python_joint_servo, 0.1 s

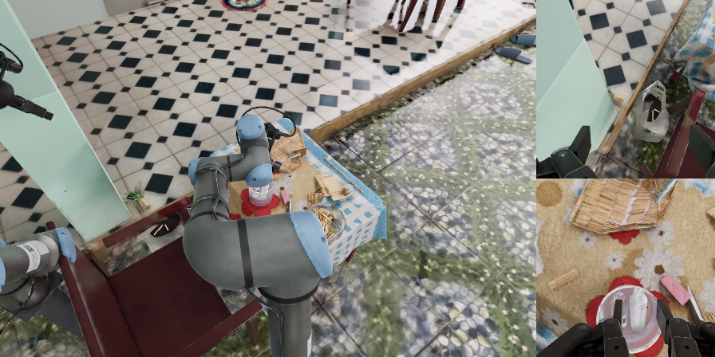R joints -56 -112 -96 -47 80 30, 656 -160 148, 32 0 -95, 2 -100 0, 34. L joints -46 -54 -110 -85 70 40, 378 437 417, 48 -2 -87, -2 -100 1, 88. Camera -53 -496 1087, 57 26 -78, 42 -91 0
right.servo_j([-0.985, -1.953, -1.675, -0.812, 1.398, 0.532])
right.gripper.move(0.034)
left.servo_j([-0.800, -0.944, -1.921, -1.482, 1.213, 0.706])
left.gripper.move(0.088)

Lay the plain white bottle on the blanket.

right.servo_j([-0.989, -1.977, -1.680, -0.783, 1.400, 0.527])
